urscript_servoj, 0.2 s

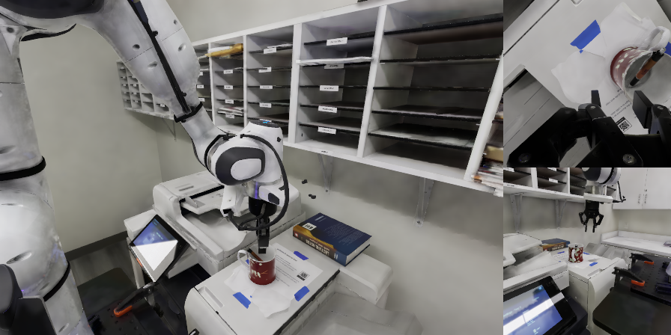R joints -9 3 -4 -146 7 151 27, 455 -94 182, 3 6 -100, 73 68 6, 40. Camera 11 -460 616, 70 63 -34, 67 -74 -1
servoj([-0.1562, 0.0454, -0.0691, -2.5402, 0.1169, 2.6274, 0.4779])
rq_move(140)

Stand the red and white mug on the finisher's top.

servoj([-0.1477, 0.0821, -0.0588, -2.5416, 0.1521, 2.6853, 0.5057])
rq_move(139)
